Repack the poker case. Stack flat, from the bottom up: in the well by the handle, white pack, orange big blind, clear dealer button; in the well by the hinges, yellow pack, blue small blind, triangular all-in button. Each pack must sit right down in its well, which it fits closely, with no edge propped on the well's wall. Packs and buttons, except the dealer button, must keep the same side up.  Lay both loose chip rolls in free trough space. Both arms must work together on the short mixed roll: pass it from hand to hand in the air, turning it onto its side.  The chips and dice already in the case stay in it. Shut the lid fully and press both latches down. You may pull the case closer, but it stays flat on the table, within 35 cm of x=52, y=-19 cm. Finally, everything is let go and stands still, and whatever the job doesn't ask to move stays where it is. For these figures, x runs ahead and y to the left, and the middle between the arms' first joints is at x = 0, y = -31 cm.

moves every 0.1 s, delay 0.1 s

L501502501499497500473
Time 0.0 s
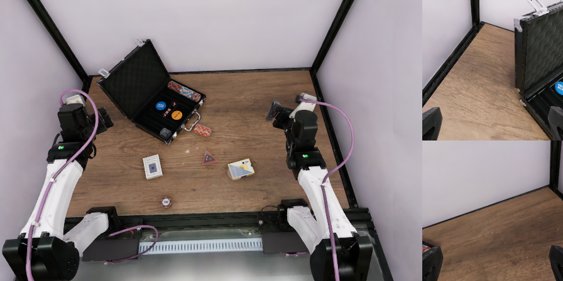C561 R562666376502526597595529490089 L395671367470551581591491540089

L503504502499495499473
L511508506498493498482
L518509510497492498500
L527511515496492498500
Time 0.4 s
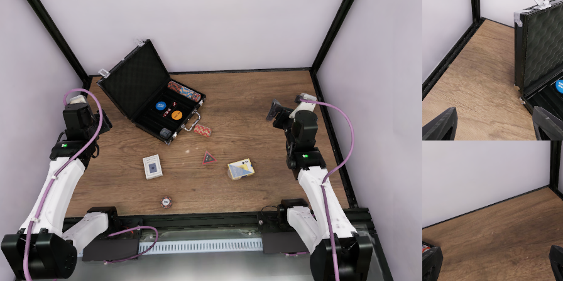C561 R562666376502526597595529490089 L399675368469555578590491542062

L532509518495491498500
L535508520496491498500
L536508520496491498500
L534510519495491498500
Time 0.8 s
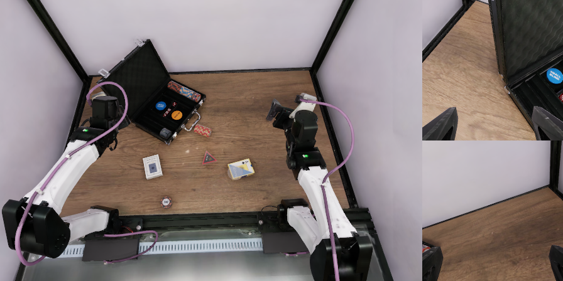C561 R562666376502526597595529490089 L410680374469561573590493544062

L534510518495491498500
L533509517495491498500
L533510516495491499500
L533510515495491500500
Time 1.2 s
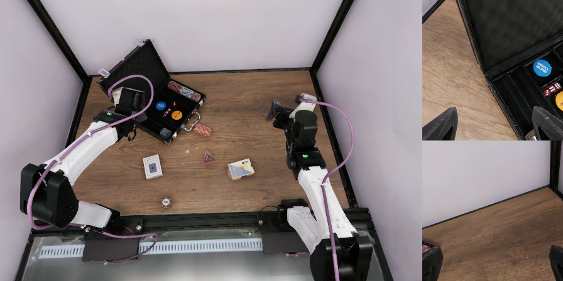C561 R562666376502526597595529490089 L423686381469568566588494548062

L533511515494491500500
L532512514494492500500
L531512513493492501500
L530512512493493501500
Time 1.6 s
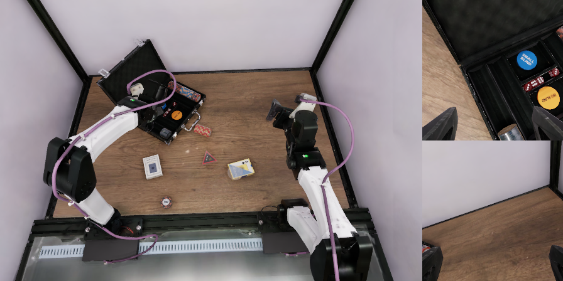C561 R562666376502526597595529490089 L435691388468573560585495552062

L530511512493493502500
L529513512493494502500
L529514512493494501500
L526517512493494501500
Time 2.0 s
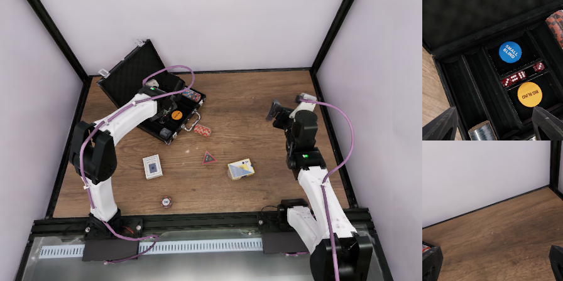C561 R562666376502526597595529490089 L446696395467578553583497556062

L524519513493495501500
L521522513493496500500
L518524513492496500500
L514522511493497500500
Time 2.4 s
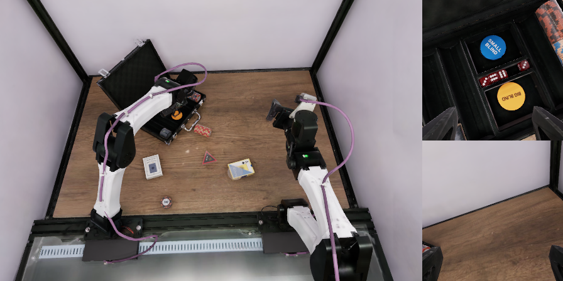C561 R562666376502526597595529490089 L455703404466581547580499560062

L512519509494497500500
L508514505495498501500
L506509504496498500500
L504506503497498501500
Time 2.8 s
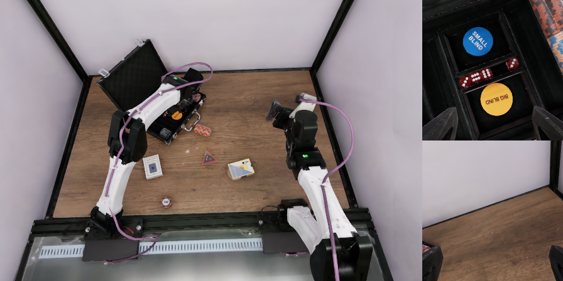C561 R562666376502526597595529490089 L458709408466583544579500561062

L502505501497498501500
L500504499497499501500
L498503497497499502500
L497501496
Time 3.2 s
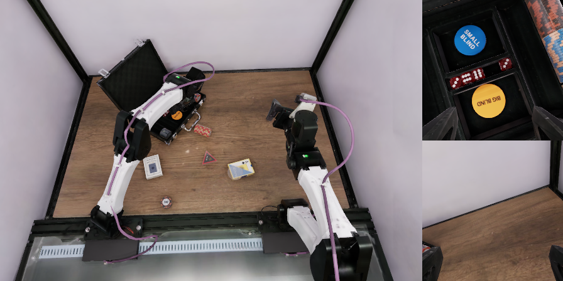C561 R562666376502526597595529490089 L460710410466584543579500562062

L497500497
L497500497
L497500497
L497500497
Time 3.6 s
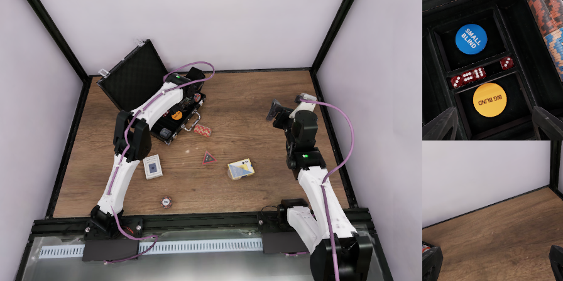C561 R562666376502526597595529490089 L460710409466584542579501562062

L498501498
L498500499
hold
hold
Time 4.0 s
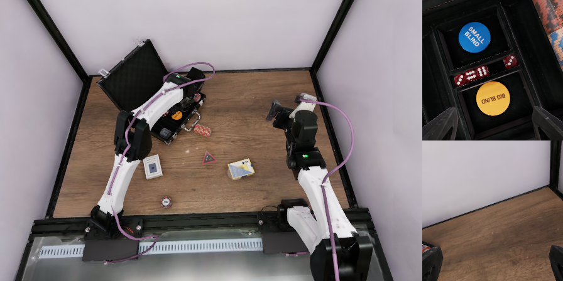C561 R562666376502526597595529490089 L459710408465584541578502562062

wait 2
L501504505503500499500
L503509508504501498500
L502518509504501498500
L500525508503502499500
L500527507
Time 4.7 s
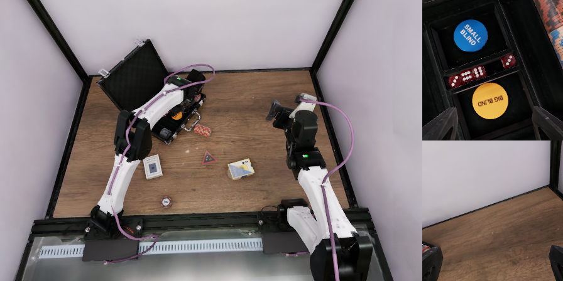C561 R562666376502526597595529490089 L460714409466584542578501562062

L500528507
L500527506501502500500
L499527504
L498525502
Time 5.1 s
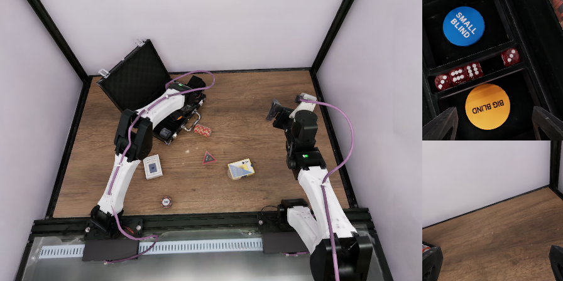C561 R562666376502526597595529490089 L460722410466584543578500562062

L496523499498502501500
L497516500
L498510501
L498508501
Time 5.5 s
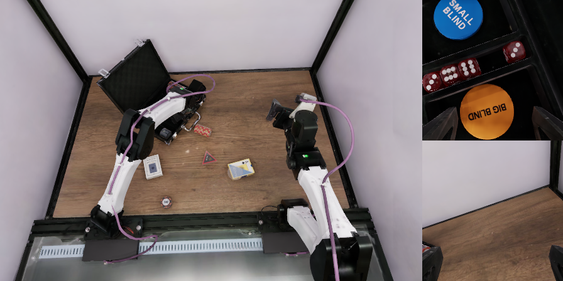C561 R562666376502526597595529490089 L460727410466584542579501562062

L498506501
L497507500
L497507500
L497507500
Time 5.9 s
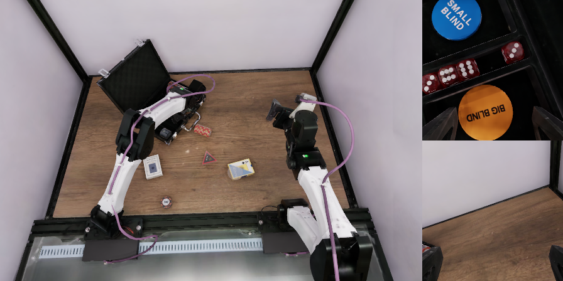C561 R562666376502526597595529490089 L459727410466584542579501561062

L498504499
hold
L501502499
L501501498
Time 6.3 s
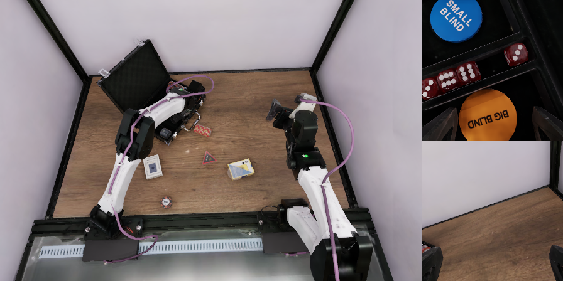C561 R562666376502526597595529490089 L459728410466584543579501561062

L501501498
L501501498
L501501498
L501501498
L501501498
hold
L501501498
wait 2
L500500499500499500475
L500500499500499500475
L499500500500499501484
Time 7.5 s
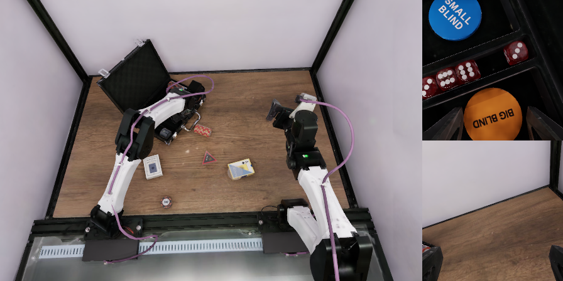C561 R562666376502526597595529490089 L459728410467584542580501560050

L499500500500499501490
L499499500500499501490
L499499500500500501490
L500491502501500500490
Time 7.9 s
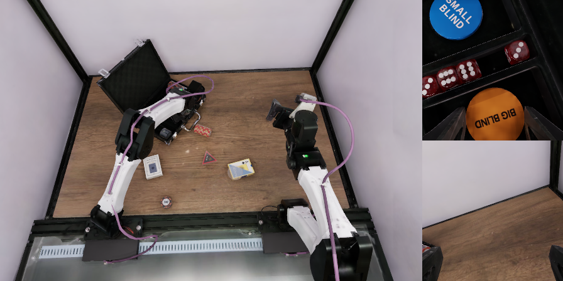C561 R562666376502526597595529490089 L459728410467584542579501561048

L501483505503500500490
L502470505503500499490
L503457507504500499490
L500448501503501499490
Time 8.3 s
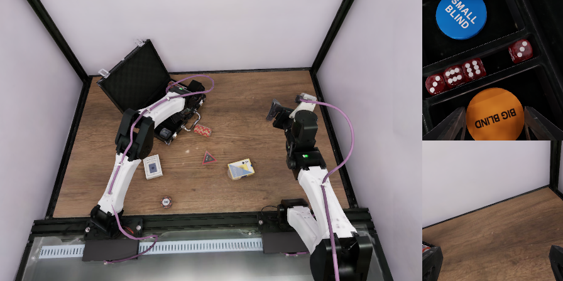C561 R562666376502526597595529490089 L458726409466585540579503561048

L497444492502501500490
L493447480501503500490
L493441475504505499490
L493441473507506497490
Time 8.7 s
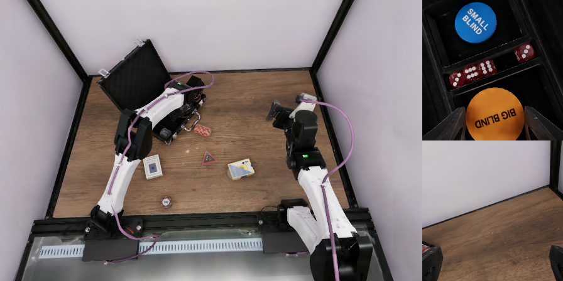C561 R562666376502526597595529490089 L456719404463586536579508561048

L497447473509508496490
L501460474509509495490
L504472473509510495490
L503478470509510495490
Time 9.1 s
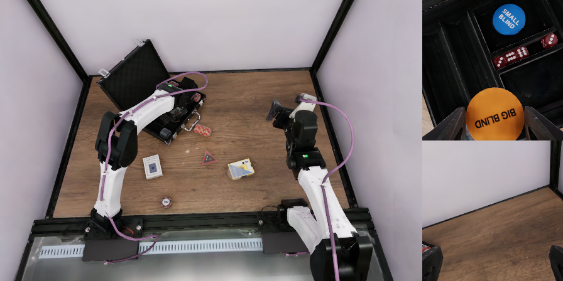C561 R562666376502526597595529490089 L452710393465586538582508557048

L502478467509510494490
L501476464509509494490
L500475463509509494490
L499477460509509494490
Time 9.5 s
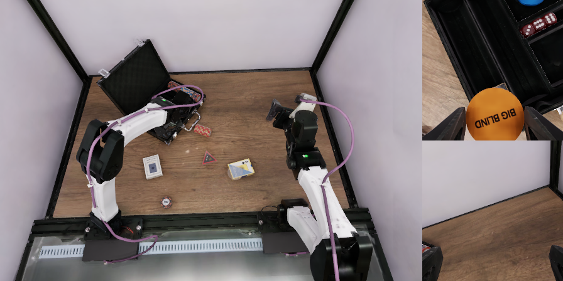C561 R562666376502526597595529490089 L448710378468586540585508552047

L497481457508510495490
L495483456507510495490
L495484456506509495490
L495486458506509495490
